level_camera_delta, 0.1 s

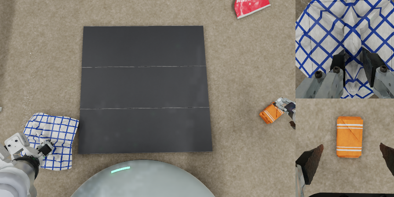R 488 657 61, 24 95 19, 61 0 -79, 82. L -324 642 -44, -20 94 28, 81 0 59, 23. Camera 732, 2 99 17, 100 -2 0

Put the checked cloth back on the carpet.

R500500500500500500501 L467502488500487500477
